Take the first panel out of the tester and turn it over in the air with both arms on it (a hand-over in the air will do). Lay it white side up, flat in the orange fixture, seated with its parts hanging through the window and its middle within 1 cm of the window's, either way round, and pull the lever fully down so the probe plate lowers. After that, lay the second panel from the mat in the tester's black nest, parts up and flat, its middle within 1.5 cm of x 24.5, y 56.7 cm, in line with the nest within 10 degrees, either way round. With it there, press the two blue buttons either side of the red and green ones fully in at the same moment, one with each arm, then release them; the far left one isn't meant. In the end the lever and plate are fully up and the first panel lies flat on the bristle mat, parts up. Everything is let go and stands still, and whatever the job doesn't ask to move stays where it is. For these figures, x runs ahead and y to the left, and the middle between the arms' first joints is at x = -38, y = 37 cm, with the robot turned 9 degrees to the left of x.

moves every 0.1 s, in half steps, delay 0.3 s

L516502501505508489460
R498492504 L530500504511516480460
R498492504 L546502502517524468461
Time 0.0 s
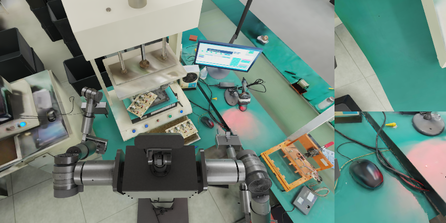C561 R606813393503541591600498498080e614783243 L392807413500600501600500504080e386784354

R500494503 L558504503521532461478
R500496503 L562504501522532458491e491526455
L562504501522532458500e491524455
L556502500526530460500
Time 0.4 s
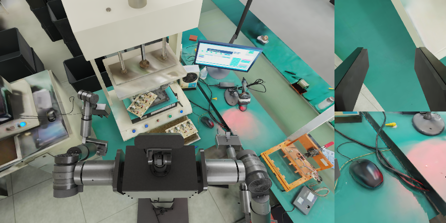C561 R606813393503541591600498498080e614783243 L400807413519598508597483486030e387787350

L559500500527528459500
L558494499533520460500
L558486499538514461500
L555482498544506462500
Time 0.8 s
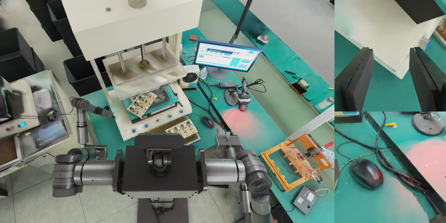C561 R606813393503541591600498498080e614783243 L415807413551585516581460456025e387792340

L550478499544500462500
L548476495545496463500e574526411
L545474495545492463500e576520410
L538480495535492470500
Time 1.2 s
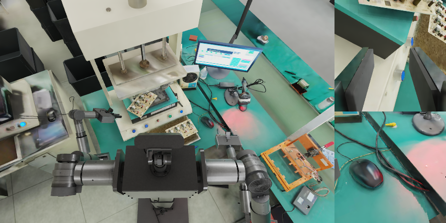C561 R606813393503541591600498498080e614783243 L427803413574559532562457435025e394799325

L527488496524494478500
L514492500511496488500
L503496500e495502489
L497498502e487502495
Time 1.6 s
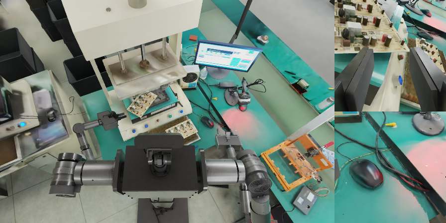C561 R606813393503541591600498498080e614783243 L435798412583530547555465424025e406803310

L497502502
L498498504
L498498504
hold
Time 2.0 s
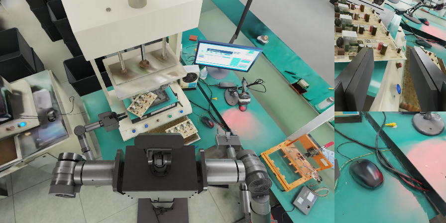C561 R606813393503541591600498498080e614783243 L437797412584523550555466424025e408803306

L504506502490498492500
L510510503480496482500
L518518505466494470500
L523524505454492459500e498500494
L526526509450492457500e495502489
L523534505448492458500
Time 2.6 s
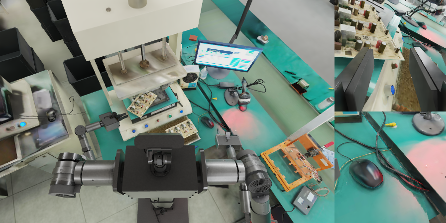C561 R606813393503541591600498498080e614783243 L438798413584522549554457427025e408803307

L525530507448490458500
L527528508450492457500e506500488
L527526508452492456500e496502483
L524534503448492458500
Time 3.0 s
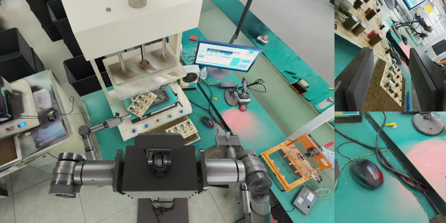C561 R606813393503541591600498498080e614783243 L443803414587513548538420453025e410803306

L532524511461494469500
L541514520475496478500e502500496
L542506522489498488500e485504496
L536506516
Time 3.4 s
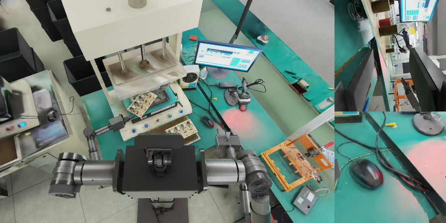C561 R606813393503541591600498498080e614783243 L448809416586504551511401490025e412803304

L519502509
L507500503e492502499
Le489502495
hold
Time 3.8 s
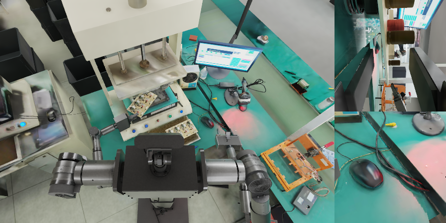C561 R606813393503541591600498498080e614783243 L456811420585501552501400501025e413803304

hold
hold
R500500500500500500460 L498500501500500500475
R500500500500500500460 L500500500500500500475
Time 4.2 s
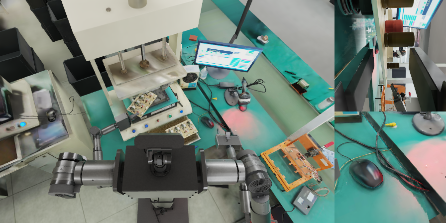C561 R606813393503541591600498498080e614783243 L456811421585501552501400501025e412803304

R500500500500500500462 L500500500500500500486
R500500500500500500479 L500500500500500500486
R500500500500500500491 L500500500500500500486
hold
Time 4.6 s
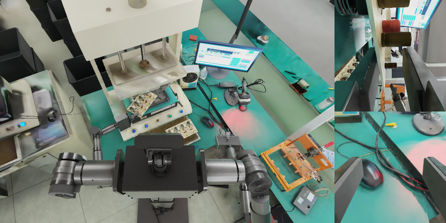C561 R606813393503541591600498498044e614783243 L456810421585500552500400500015e412803304

hold
hold
hold
L504476495
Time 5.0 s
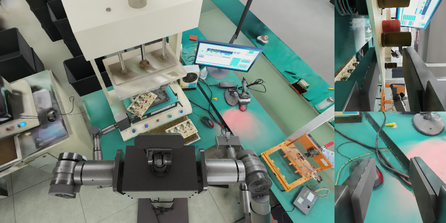C561 R606813393503541591600498498025e614783243 L456810421585500552500400500015e412803304

L506452488
R482492498507492493500 L525456446501510502490e473506458
R463484497514484485500 L546468406502520499490e461506442
R440478491522474475500 L557492384500528500490
R424472490527466466500 L563496385502528499490
R418472487526462464500 L588498409502528499490
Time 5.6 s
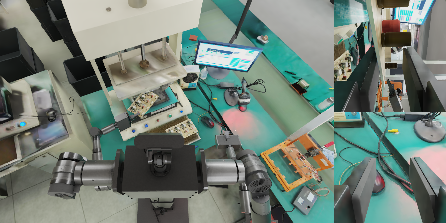C561 R603811393501536593600495501024e616782243 L460803414587501549500400501015e411803299

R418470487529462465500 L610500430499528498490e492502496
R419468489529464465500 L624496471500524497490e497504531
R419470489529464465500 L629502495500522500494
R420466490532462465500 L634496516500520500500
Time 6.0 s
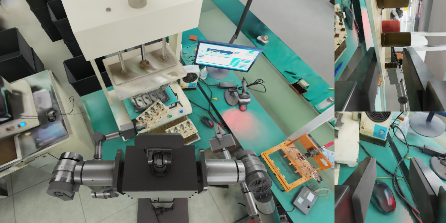C561 R588804391484519597593469521024e629778243 L476802393596500530500400501011e409804292

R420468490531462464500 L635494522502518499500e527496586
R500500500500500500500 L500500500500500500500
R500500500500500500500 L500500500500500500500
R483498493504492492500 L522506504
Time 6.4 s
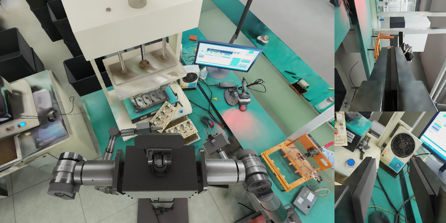C561 R571798389461505592574441534024e641777250 L503803392599500515500400501000e412804301

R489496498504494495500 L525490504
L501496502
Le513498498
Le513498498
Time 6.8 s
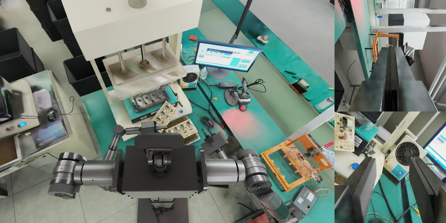C561 R569798388458504591570438535024e645777253 L507802393599499513499400501000e412804305

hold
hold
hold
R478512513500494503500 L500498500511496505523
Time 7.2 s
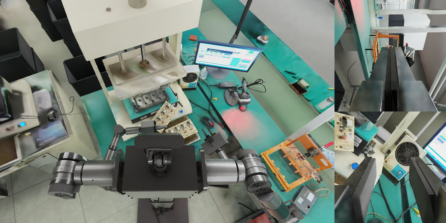C561 R569798388458504591570438535024e645777253 L507802393599499514499400501000e413804305

R458524527499488508500 L500494497520492508523
R429538548498478514500 L501486492534486513511e470506465
R406548561497470517500 L500482490544482518500e461506454
R399550569497468517500 L499486481547484521500
R399550571497468517500 L501484484545484519500
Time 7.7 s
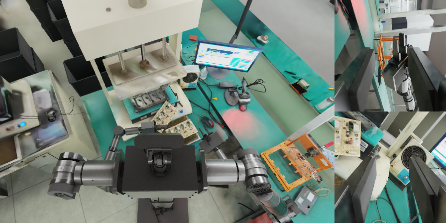C561 R562801392452503588570441540024e646781262 L507801394598502519504401489023e413804302

R397548573499468516500 L502482486546482517500e490498444
R397548573499468516500 L502482486546482517500e484498445
R402538569498474514500 L500486483545482519500
R408528567500480510500 L501482484545482519500
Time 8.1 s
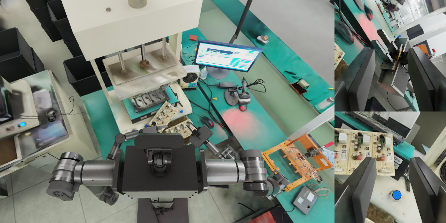C561 R542813403434499575567453558024e648790293 L506797392594506534521412457023e410804291

R421512558502488506500 L502486486535486515500e488496462
R432502553501494502500 L503492490524490510500e476498480
R442496543 L501500492512496506500
R450494537e448512527 L501502494
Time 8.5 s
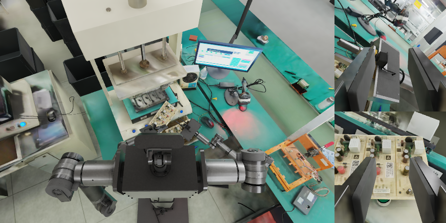C561 R524822417422493563560461570024e638794319 L506793390587505549540435435023e409803280

R472496520e467508509 Le486502508
R490494507 Le485502510
hold
hold
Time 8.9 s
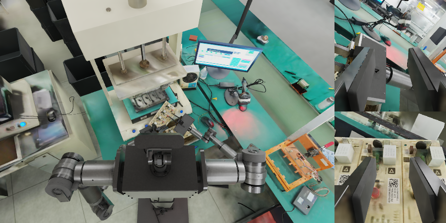C561 R513822424421493561558460571024e629796328 L507793389586504552544442431023e407803278

hold
hold
hold
R493504505500502503500
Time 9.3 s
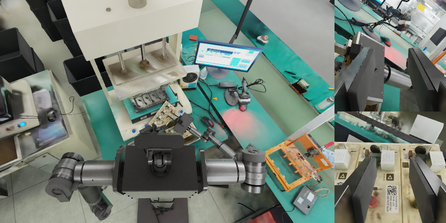C561 R512821425421492561559461571024e627796328 L507792389585503552544442431023e405803278

R487506509
R481508508
R482506510
R484506512498502501500
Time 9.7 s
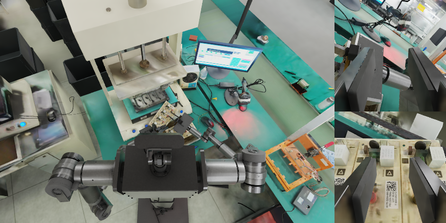C561 R512822426422492561559462571024e626796328 L507792389585504552544442432023e405803278

R484506512
R489502505
R496500501
hold
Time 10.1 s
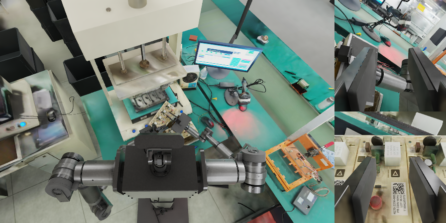C561 R509824427422492562560463571024e622797329 L507792389585504552544442432023e405803278

hold
R498498501
R497498502
R495498503
R493496505
R497498502
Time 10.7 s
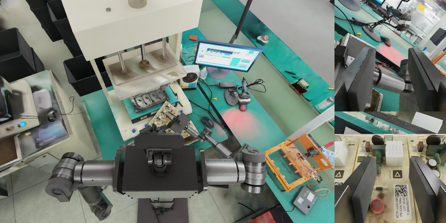C561 R507824428422492562560463571024e620798329 L507792389585504552544442432023e405803279

R497498502
R496498505
R496498505
R495496503
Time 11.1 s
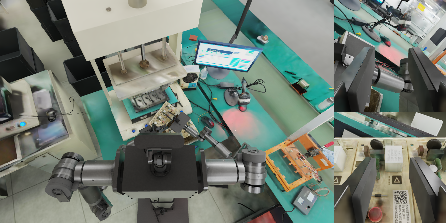C561 R506823429422492562560463571024e620798330 L507792389585504552544442432023e405803279

R497498502
R497498502
R495498503e489504495
R495498503e488504494
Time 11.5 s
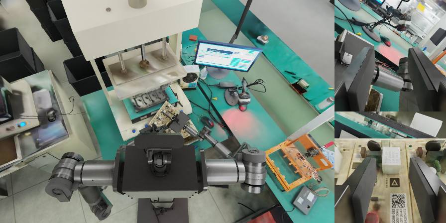C561 R506823430422492563561463570024e619798331 L507792389585504552544442432023e405803279

R495498503
R495500503
R495500503
R495498503
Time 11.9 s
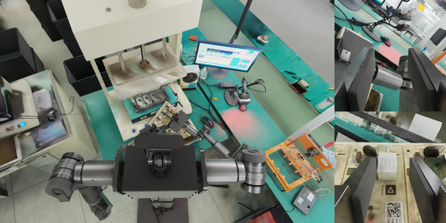C561 R505822431422491562560462570024e618798331 L507792389585504552544442432023e405803279

R495498503
R495500503
R496500505
R496500505
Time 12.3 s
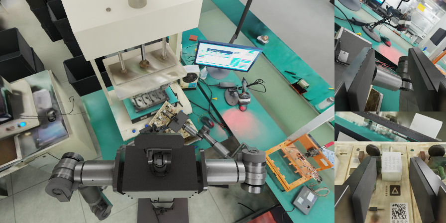C561 R504822431422492562560462570024e617798331 L507792389585504552544442432023e405803279

R495500503
hold
hold
hold
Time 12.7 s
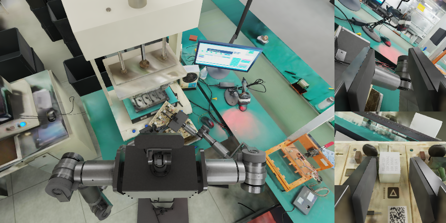C561 R503822432422492563561462570024e616798332 L507792389585504552544442432023e405803279

hold
R500500500502498499476
R500500500502498499476
R501498502500500500486
R500500500500500500486
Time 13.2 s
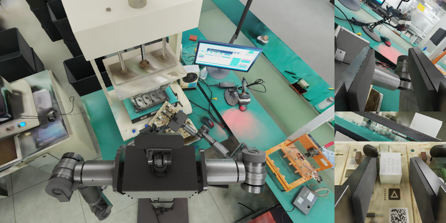C561 R503822432422492562560462570019e616798332 L507792389585504552544442432023e405803279

R500500500500500500486
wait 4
R503484490
R509468481
R525454477494504499490
R537450476489508498490
R566458483475518496490
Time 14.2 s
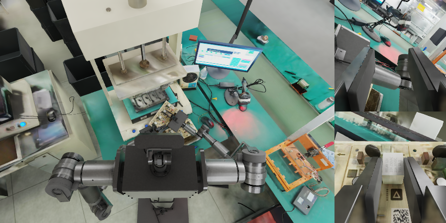C561 R503822432422493562560462570015e616798332 L507792389585504552544442432023e405803279

R587470492461528493490
R597470492458530493490
R596468494458530493490
R595468496460530492490
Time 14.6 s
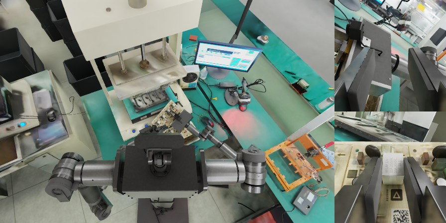C561 R513812428429505571567471569015e631795328 L507792389585504552544442432023e405803279

R593462496461530493490
R594464498459532494490
R591462497459532494490
R569464500469524495490
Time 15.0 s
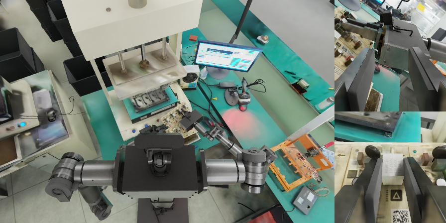C561 R530809426446530578579486560015e642790326 L507792389585504552544442432023e405803279

R549470504480518497490e482498527
R524482503490508500490e484504509
R503492500
hold
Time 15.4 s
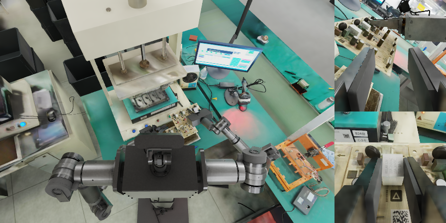C561 R550803426467557575591497542015e643787332 L507792389585504552544442432023e405803279

hold
hold
L507504503490500492500
L513510505478500486500
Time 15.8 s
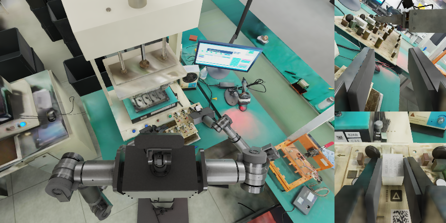C561 R552801426468559574592499540015e642787333 L507792389585504552544442432023e406803279

L524518510461498476500
L532520514450498467500e530500511
L535522515445498463500e524500517
L536524513446498465500
L536522513446496465500
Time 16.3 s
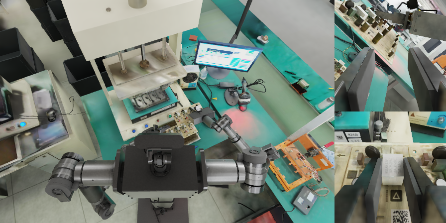C561 R552801426468559574592499540015e642787333 L510795390586503552535423447023e410803279

L535520515446496465500e528498515
L539514521460498474500e512504531
L545514522477500485500
L542504524490500492500
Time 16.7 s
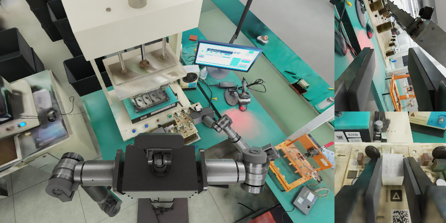C561 R552801426468559574592499540015e642787333 L517800394585501552511402485023e418802281

L537500521
L519496513e489506530
L506498505e479506519
hold
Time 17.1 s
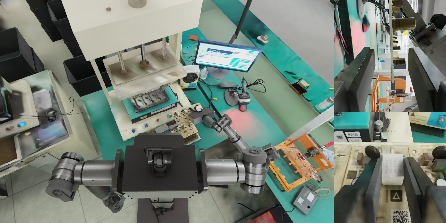C561 R552801426468559574592499540015e642787333 L526803397585501552501400501023e421803286

hold
hold
hold
L500498500500500500477
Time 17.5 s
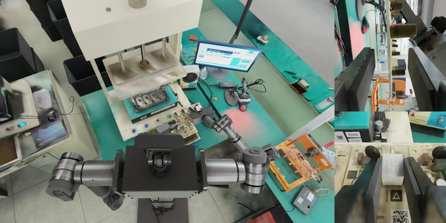C561 R552801426468559574592499540015e642787333 L527802399585501553501400501023e420803290

L500500500500500500477
L500500500500500500494
hold
hold
hold
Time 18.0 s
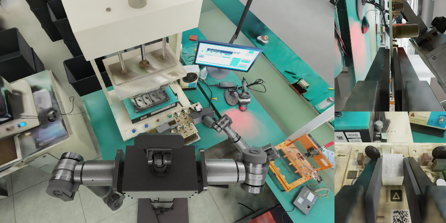C561 R552801426468559574592499540015e642787333 L527803399585501553501400501002e420803290

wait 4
R500500500500500500514
R500500500500500500512
R500500500500502500505
hold
hold
hold
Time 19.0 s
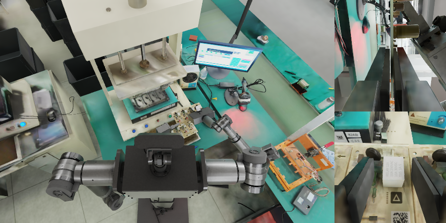C561 R552801426468559574592499540028e642787333 L527803399585502552501400501002e420803290

hold
R509484479
R517466458
R523462439516496491500
R525466424530492484500
R520492417540488477500e338610183
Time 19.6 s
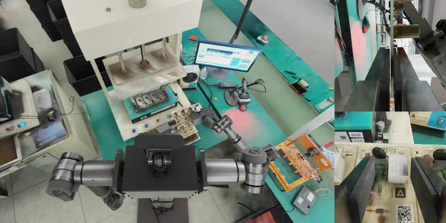C561 R552798423468559574592499540026e640788330 L527803398585502552501400501002e420803290

R514524409541492481500e338558149
R519536406547492477500e445478211
R516542405543490474500
R511534414544486469500
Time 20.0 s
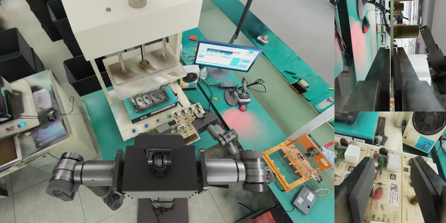C561 R555790411468541585586474545026e632797300 L527803398585502552501400501002e420803290

R510528420547486469500
R507528434535488477500
R506524449526490482500
R503514473513496491500
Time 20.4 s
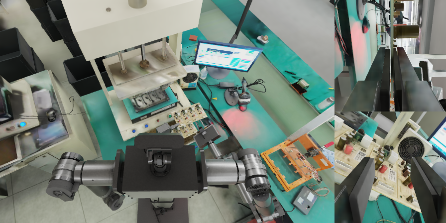C561 R558791395466511593574443534026e630789259 L527803398585502552501400501002e420803290

R503508493
R502502499
hold
hold
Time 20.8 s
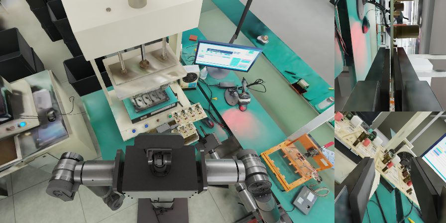C561 R559795387461500592566431528026e632782249 L527803398585502552501400501002e420803290

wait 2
R497506507505500487500
R496512515512500475500
R491518526520500459500
R488524535525500446500
R488526538527500442500
R488526538527500442500
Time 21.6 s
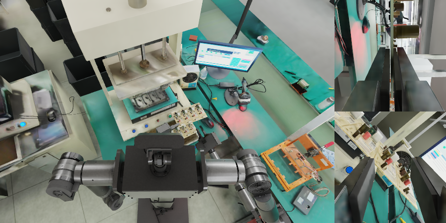C561 R559797389461500592555420523026e630783250 L527803398585502552501400501002e420803290

R484524540523502449500
R482518544519500457500
R482508544511500478500
R483498542504500495500
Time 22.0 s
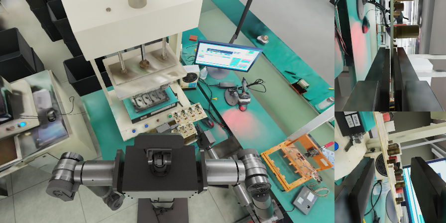C561 R557803396461499592515401506026e626789257 L527803398585502552501400501002e420803290

R489496522
R496496508
hold
hold
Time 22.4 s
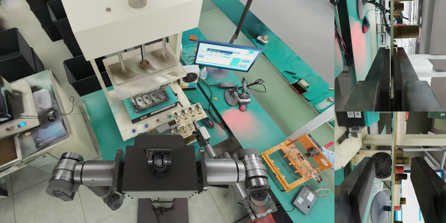C561 R554804404461499592501400499026e624794264 L527803398585502552501400501002e420803290

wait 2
R500500500500500500474
R500500500500500500474
R499500498500500500492
hold
